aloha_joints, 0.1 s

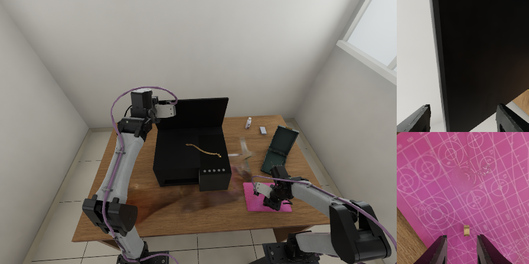R joints 4 79 34 -39 -9 -52, 207 -267 31, 9 17 -98, 83 -55 -2, 22. L joints -11 102 118 -39 -11 85, 511 239 427, 92 0 -39, -39 0 -92, 49. Camera -80 76 898, 67 -3 -74, -6 -100 -1
[-0.199, 1.780, 2.052, -0.679, -0.188, 1.492, 0.54, 0.071, 1.381, 0.592, -0.681, -0.164, -0.906, 0.24]

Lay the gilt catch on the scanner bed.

[-0.199, 1.780, 2.052, -0.679, -0.188, 1.492, 0.53, 0.075, 1.407, 0.573, -0.618, -0.164, -0.912, 0.25]
